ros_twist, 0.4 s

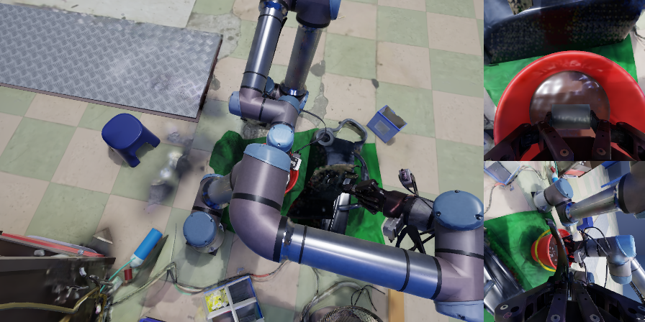R 403 -65 397, -75 25 -62, -54 32 78, 4. L 164 -16 170, 1 0 -100, -4 -100 0, 66. Camera 171 -354 1132, -13 33 -94, 93 35 0

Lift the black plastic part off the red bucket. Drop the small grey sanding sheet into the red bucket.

right_twist: {linear: {x: 0.000, y: 0.000, z: 0.000}, angular: {x: 0.00, y: 0.00, z: 0.00}}
right_gripper: {position: 0.000}
left_twist: {linear: {x: 0.000, y: 0.000, z: -0.002}, angular: {x: 0.00, y: 0.00, z: 0.00}}
left_gripper: {position: 0.088}
